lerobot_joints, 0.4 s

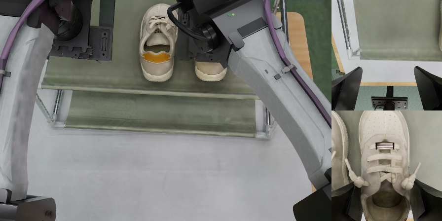R joints 30 114 118 -62 22 28, 429 -36 222, 61 -8 -79, -8 -100 4, 64. L joints -7 107 124 -81 -6 -2, 385 197 279, 45 5 -89, -5 -100 -8, 86. Camera 2 28 864, 43 2 -90, 1 -100 -2
{"right_j1.pos": 30.1, "right_j2.pos": 114.4, "right_j3.pos": 117.7, "right_j4.pos": -61.7, "right_j5.pos": 21.9, "right_j6.pos": 27.6, "right_grip.pos": 73, "left_j1.pos": -7.3, "left_j2.pos": 106.6, "left_j3.pos": 124.0, "left_j4.pos": -81.1, "left_j5.pos": -6.2, "left_j6.pos": -2.4, "left_grip.pos": 99}

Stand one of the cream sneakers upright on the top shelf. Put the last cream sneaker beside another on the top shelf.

{"right_j1.pos": 30.0, "right_j2.pos": 112.9, "right_j3.pos": 113.0, "right_j4.pos": -56.6, "right_j5.pos": 20.8, "right_j6.pos": 28.2, "right_grip.pos": 26, "left_j1.pos": -6.6, "left_j2.pos": 104.7, "left_j3.pos": 124.0, "left_j4.pos": -81.7, "left_j5.pos": -4.1, "left_j6.pos": -2.5, "left_grip.pos": 100}
